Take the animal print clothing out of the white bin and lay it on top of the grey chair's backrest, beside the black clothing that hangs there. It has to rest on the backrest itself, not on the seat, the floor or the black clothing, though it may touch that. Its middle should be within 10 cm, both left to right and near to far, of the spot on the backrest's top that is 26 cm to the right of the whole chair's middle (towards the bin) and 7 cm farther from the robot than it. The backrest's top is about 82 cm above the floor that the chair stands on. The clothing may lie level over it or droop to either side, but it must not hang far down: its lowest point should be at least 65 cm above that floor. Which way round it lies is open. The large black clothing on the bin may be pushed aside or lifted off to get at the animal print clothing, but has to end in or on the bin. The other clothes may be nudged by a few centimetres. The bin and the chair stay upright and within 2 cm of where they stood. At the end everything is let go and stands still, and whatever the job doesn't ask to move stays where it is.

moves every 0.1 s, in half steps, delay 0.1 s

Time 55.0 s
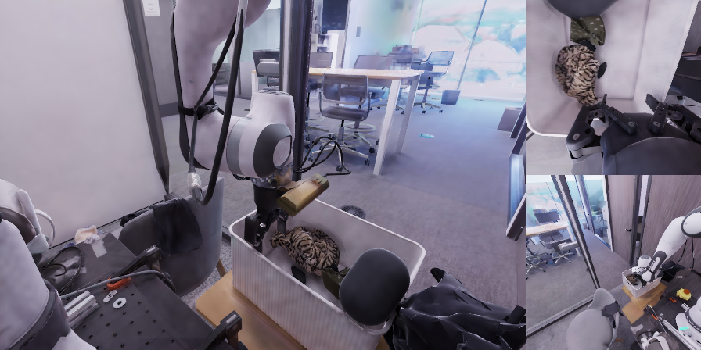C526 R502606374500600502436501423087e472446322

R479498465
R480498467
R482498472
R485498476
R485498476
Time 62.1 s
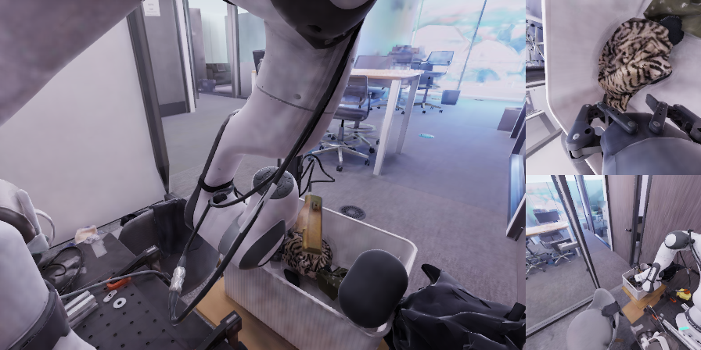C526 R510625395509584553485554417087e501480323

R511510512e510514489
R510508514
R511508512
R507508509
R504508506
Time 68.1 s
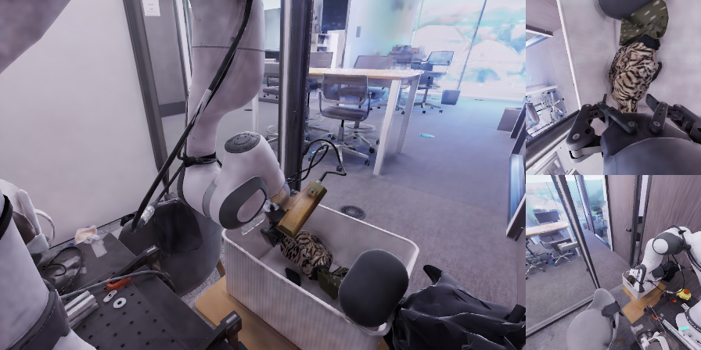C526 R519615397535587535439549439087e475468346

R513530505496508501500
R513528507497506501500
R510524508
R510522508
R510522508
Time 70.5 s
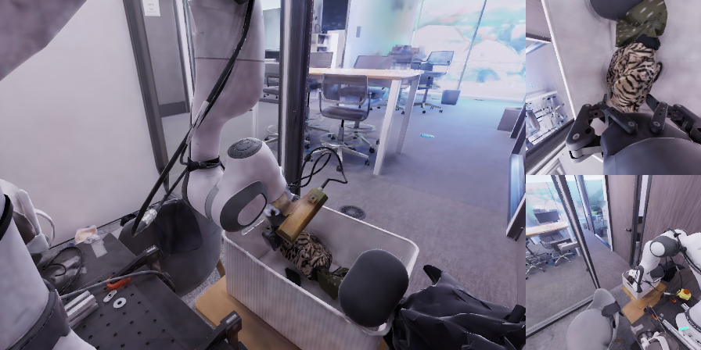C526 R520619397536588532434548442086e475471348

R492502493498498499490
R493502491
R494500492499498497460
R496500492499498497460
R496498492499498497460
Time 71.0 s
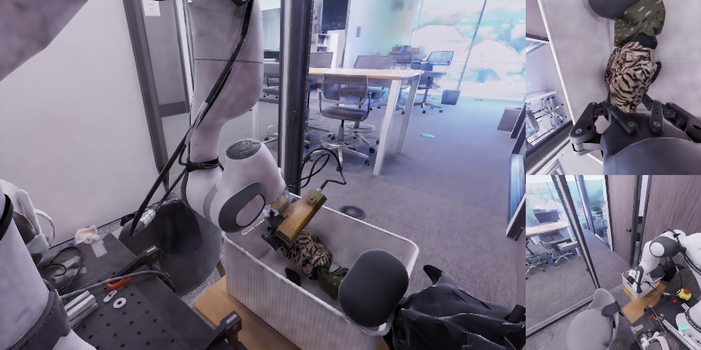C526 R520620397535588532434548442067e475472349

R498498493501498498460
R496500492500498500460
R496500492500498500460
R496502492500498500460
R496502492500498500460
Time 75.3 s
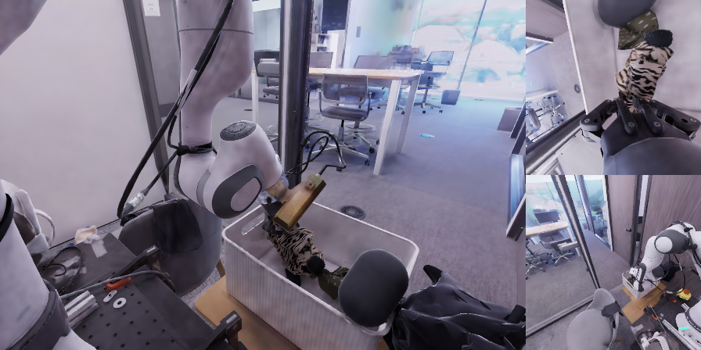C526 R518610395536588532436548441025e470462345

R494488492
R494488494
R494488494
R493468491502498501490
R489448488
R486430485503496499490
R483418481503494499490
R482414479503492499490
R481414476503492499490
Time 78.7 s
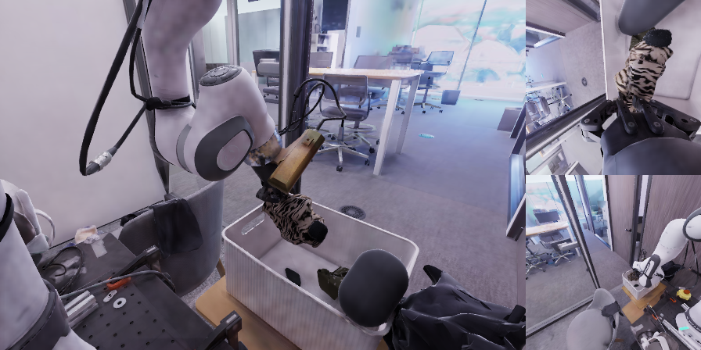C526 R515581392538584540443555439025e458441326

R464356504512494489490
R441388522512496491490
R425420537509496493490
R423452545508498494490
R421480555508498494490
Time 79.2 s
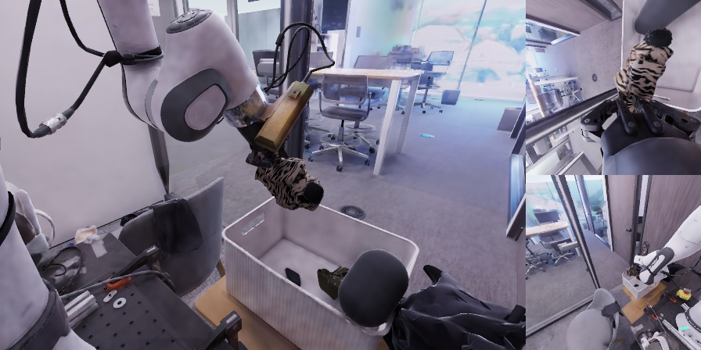C526 R508559395542578547449563442025e445431311

R426494559509500493490
R436500560508500490490
R441504566508502488490
R442508573511502487490
R447510577511504487490
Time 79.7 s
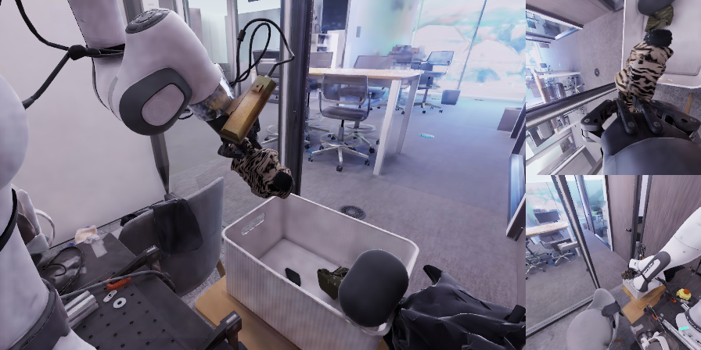C526 R492557404542575551451566443025e439431314

R447510579511504487490
R443508582514506486490
R445504582514506484490e382544588
R440500587517506483490e369552583
R437496594517506481490e364558579
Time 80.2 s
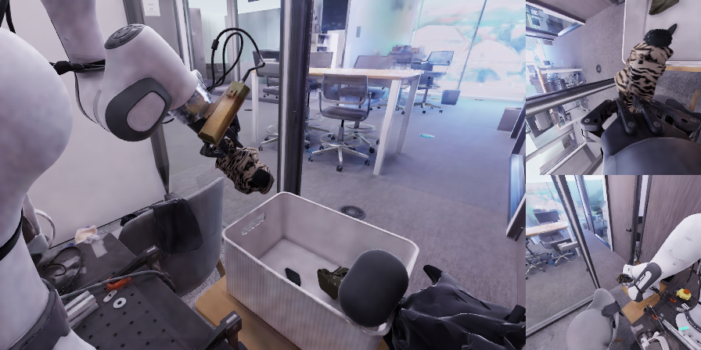C526 R480560413542573554453568444025e430435323

R442492592518504479490
R448490592518506479490
R453488590520506480490
R455488586519506481490
R450488588519504481490e378576539
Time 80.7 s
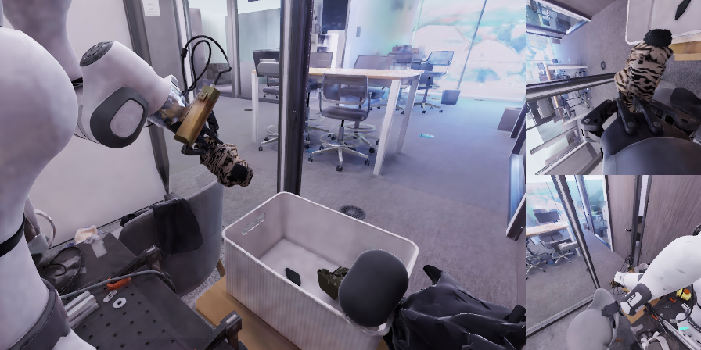C526 R466561425545568558457573447025e412442331

R445490589519504481490e366584531
R443492584519504481490
R438506584519504483490
R441518583519504483490
R449524579518504485490e373624518
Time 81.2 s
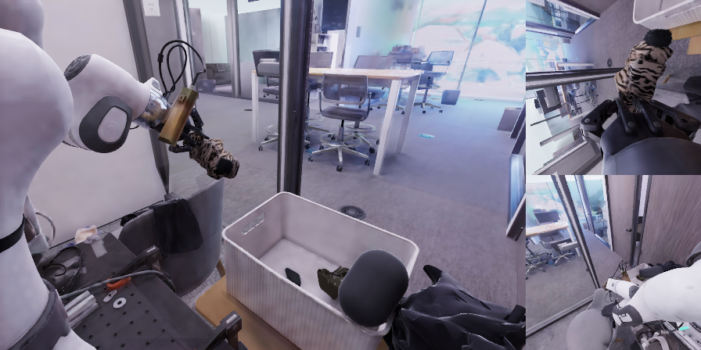C526 R454561436549561562462579452025e396451334

R467518565515504486490e392608512
R479524552515504486490
R485526541515504486490
R490528535515502488490
R492526533514502490490
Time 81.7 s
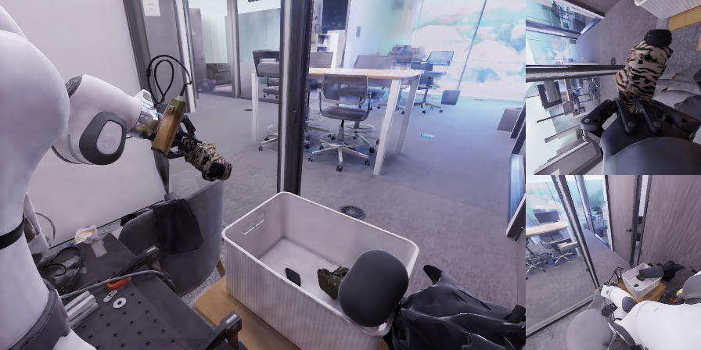C526 R448567443552557564466582455025e382464336

R489522530513502492490e444584503
R490518528515502493490e444580497
R489514526513500492490
R487514525513498492490
R487514525512498491490
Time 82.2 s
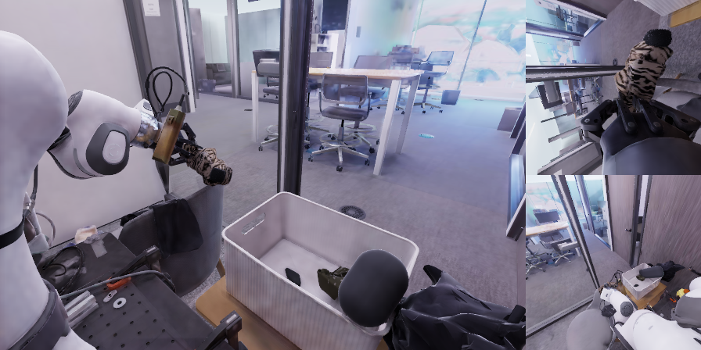C526 R448572444555554564467584458025e376473337

R488508528511498493490e458566492
R489502526511498493490e463556491
R490498522510498495490
R489498519510498495490
R489496519508498496490
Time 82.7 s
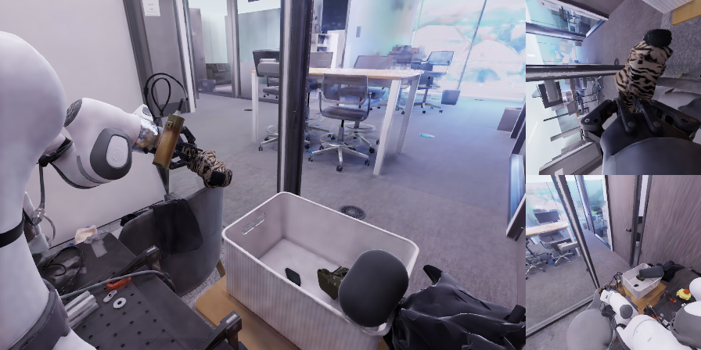C526 R447574445555552565468586459025e373478337

R491494520508498496490
R489494519508498496490
R489494519508498496490
R490496518508498496490
R490496518508498496490
R490496518508498496490
R490496518508498496490
R490496518508498496490
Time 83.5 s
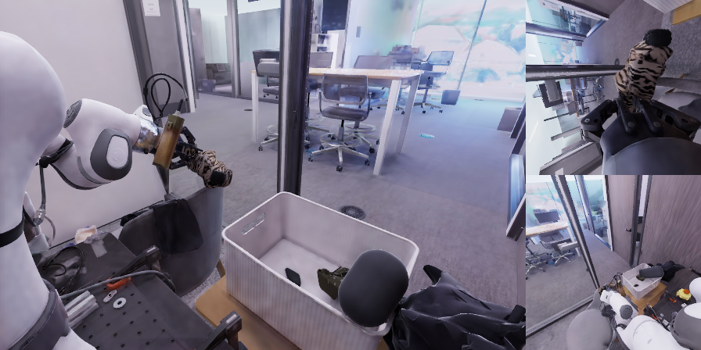C526 R447574446556551565468586460025e372479336

R490496516508498496490
R494498511505498498490
R500498506
R503496503
R503494503
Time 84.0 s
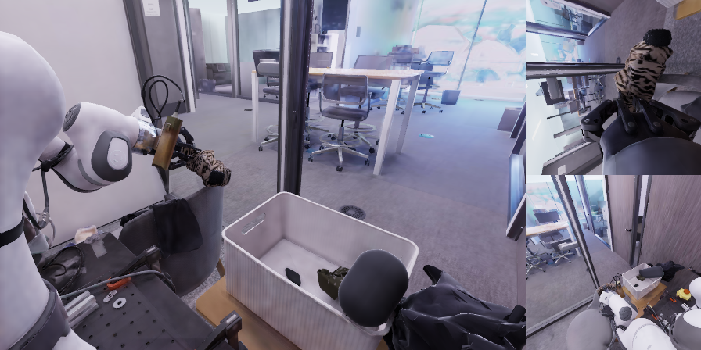C526 R446575447555550567469587461025e371482336

R501492503
R501492503
R501494503
R499494502
R499496502
R499496502
R499496502
R500496500
R500502500
R500508500
R500510500e492518499
R500516500e490524499
R501518498
R504516495
R502516494
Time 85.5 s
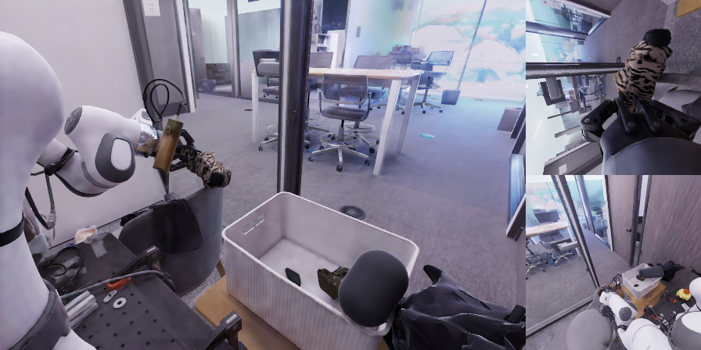C526 R446576448555549567469587462025e370484336

R499516497
R498516499e487524495
R496518499e487526495
R499520497
R502518494
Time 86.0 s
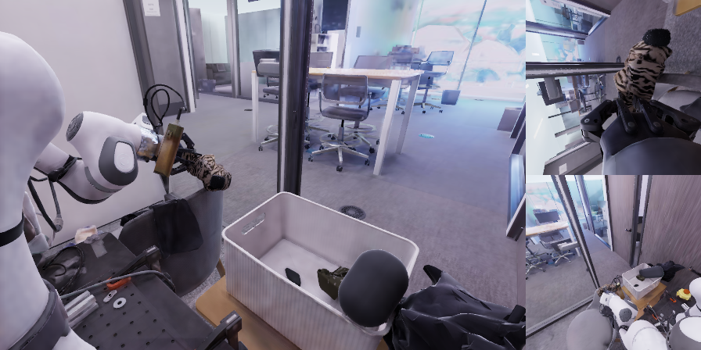C526 R446579448555549568469587462026e369487336

R502518494
R501520496
R499518497
R499522497e491524497
R497524497e491526495
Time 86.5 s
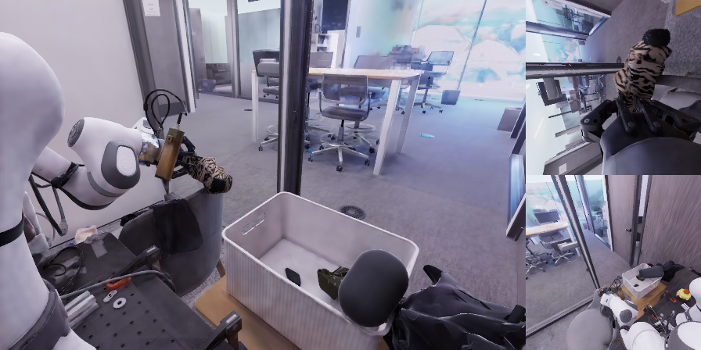C526 R446582448555548568470588462026e367491336

R499524496
R502522494
R502522494
R501520496
R501522496
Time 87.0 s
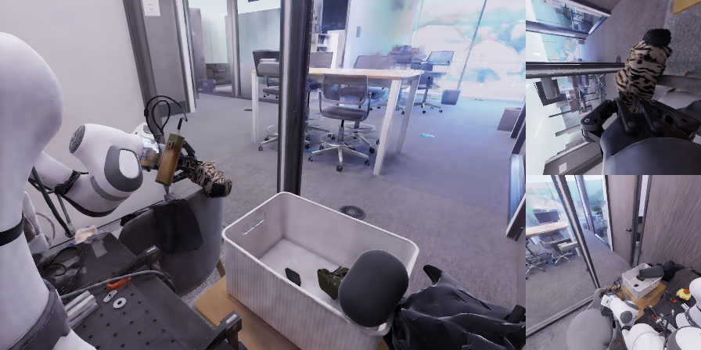C526 R446585448555548568470588463025e366495336

R499524496
R499524496e491522495
R500528494e491524495
R500528494
R505522493
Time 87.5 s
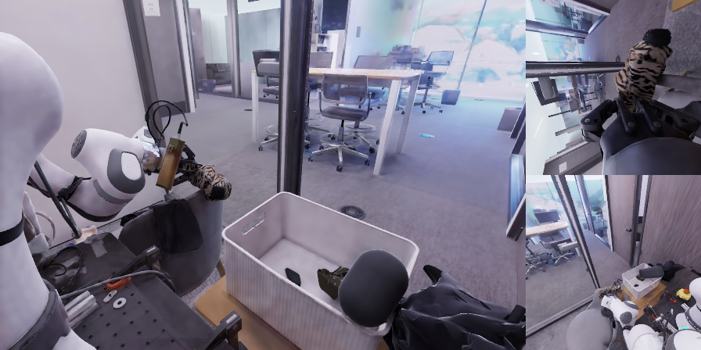C526 R445588448555548569470588463025e366498336

R505522493
R500500500500500500490
R500500500
hold
hold
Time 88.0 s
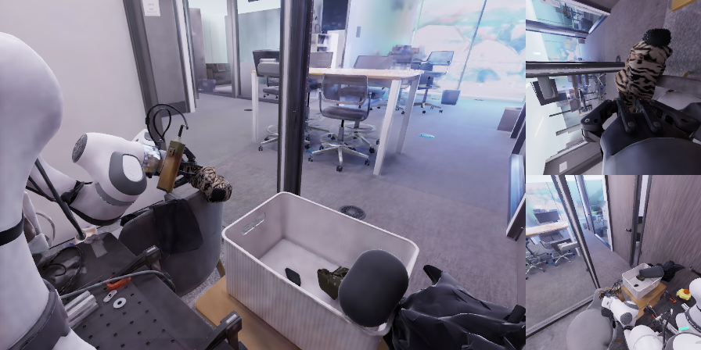C526 R445589448555547569470588463025e365500336

hold
hold
R497506490500500500526
R495510485500500500526
R490508480500500500526
R486508474500500500518
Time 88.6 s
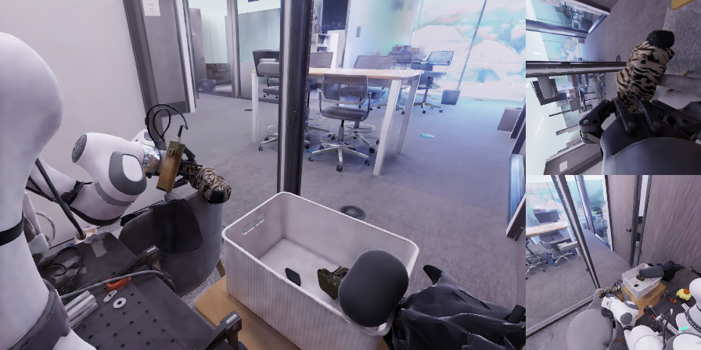C526 R445589448554547569470588463032e365500335

R484506469498502499509
R485506465e477506462
R500500500500500500500
R500500500
R508500503
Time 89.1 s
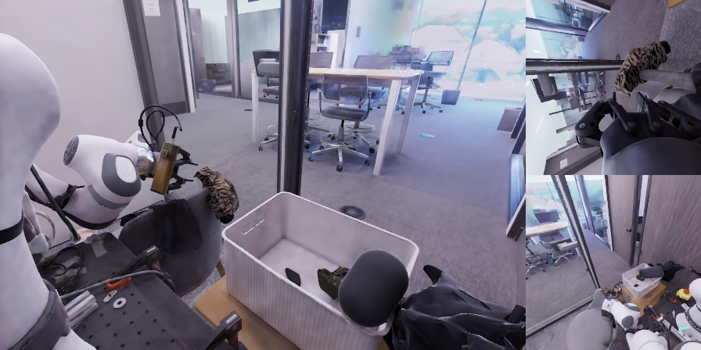C526 R441590446553547570471588463051e363501332

R506504500
R505506498
R505508498
R505508498
R491492478497500501510
R476476460497500501510
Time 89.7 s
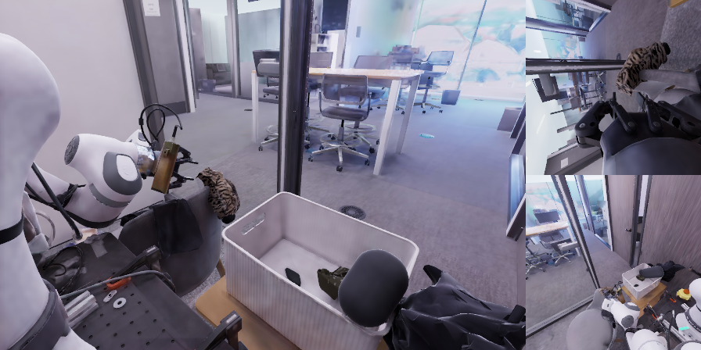C526 R441589447553547570471588463052e362500331

R465448443492502506534e483418441
R458426428483504511527e494368428
R460412420474508518525
R466408418468510525516
R468410417463508527507
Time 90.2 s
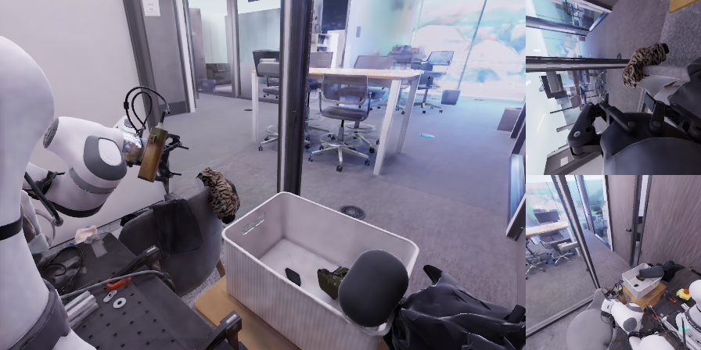C526 R436577442553549569470587462084e360490322

R469414415458506528500
R474450429466502524500
R478484443474498518500
R488512457481496512500
R498518470485498505500
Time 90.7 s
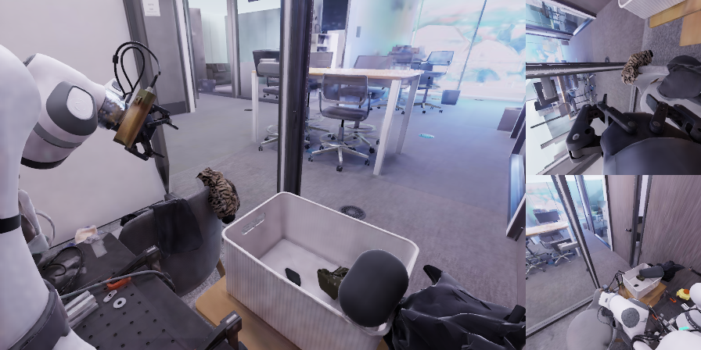C526 R431562434549563560458577452088e366466310

R501514479489498502500
R496510486491498501500
R496508488493496502500
R496508488493496502500
R496508488493496502500
R495508490493496502500
R495508490493496502500
R495506490493496502500
R495506490493496502500
R495506490493496502500
R495508490493496502500
R495506490493496502500
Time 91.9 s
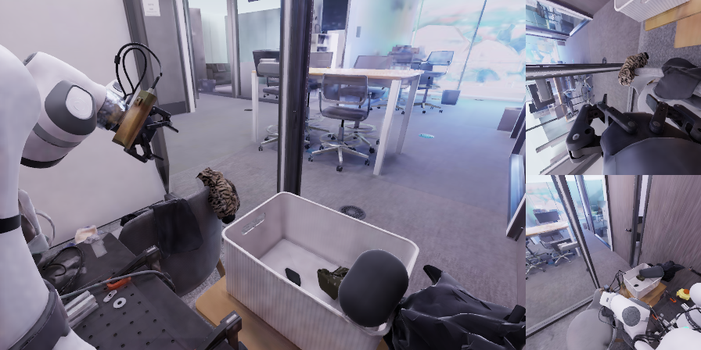C526 R432563432549565558457576451088e367464310

R495506490493496502500
R495506490495498502500
R495506490495498502500
R495506490494498504500
R495506490494498504500
R495506490495498502500
R494506492495498502500
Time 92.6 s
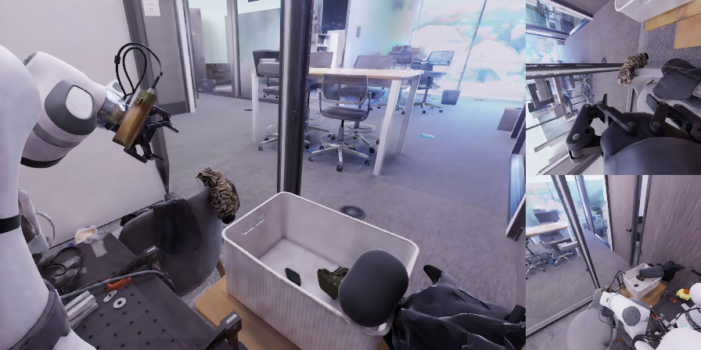C526 R432563432549565558458576450088e367463310

R494506492495498502500
R494506492495498502500
R494506492495498502500
R494506492495498502500
R494506492495498502500
R494506492
R496504492
R498502495
R497502497
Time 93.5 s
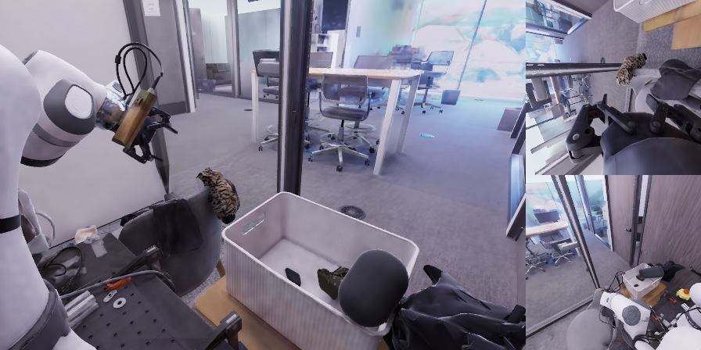C526 R431564431548567557458574448088e368462310

hold
hold
hold
hold
hold
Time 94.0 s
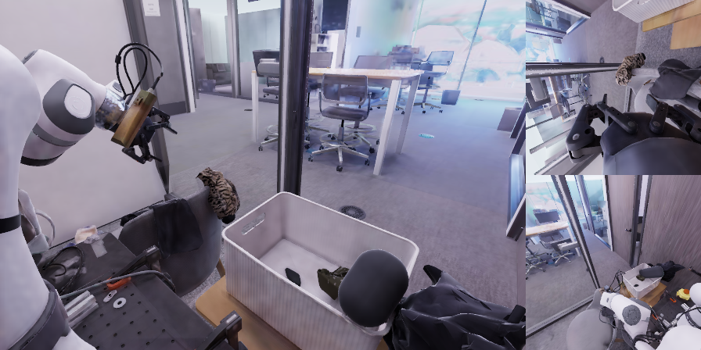C526 R431564431547568557457574448088e369462310

done
